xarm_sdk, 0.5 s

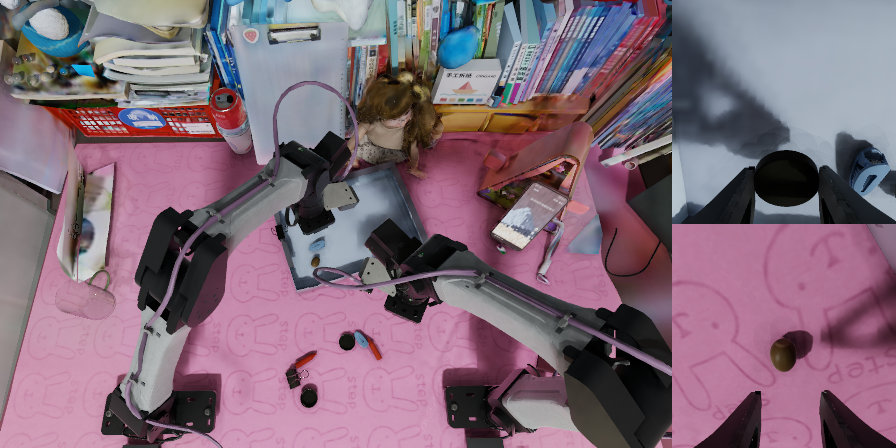R 193 -145 56, 0 -1 -100, 91 -42 0, 30. L 369 36 37, 3 -1 -100, -91 -42 -2, 31. Camera 48 -6 822, 37 -1 -93, -2 -100 0
right.set_servo_cartesian([193.4, -144.6, 56.3, 179.8, 0.6, 65.4])
right.set_gripper_position(287)
left.set_servo_cartesian([368.5, 36.2, 36.6, -178.9, -1.3, -64.9])
left.set_gripper_position(294)

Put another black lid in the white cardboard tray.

right.set_servo_cartesian([193.5, -140.3, 55.8, 180.0, 0.0, 65.4])
left.set_servo_cartesian([365.4, 41.2, 18.8, -179.8, 0.2, -63.7])
left.set_gripper_position(173)
